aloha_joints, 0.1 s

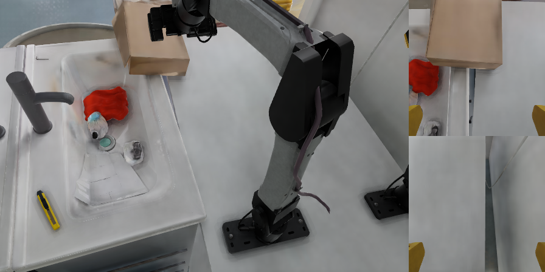R joints -13 77 96 -83 -6 -12, 274 -241 302, 46 1 -89, 1 -100 0, 94. L joints 21 98 98 -50 12 13, 438 327 257, 66 3 -75, 6 -100 0, 94. Camera -169 448 670, 56 -21 -80, -23 -97 9
[0.366, 1.718, 1.715, -0.875, 0.215, 0.232, 1.00, -0.224, 1.337, 1.679, -1.447, -0.099, -0.209, 1.00]

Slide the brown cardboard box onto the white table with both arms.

[0.393, 1.822, 1.794, -0.761, 0.268, 0.231, 1.00, -0.224, 1.337, 1.679, -1.447, -0.099, -0.209, 1.00]
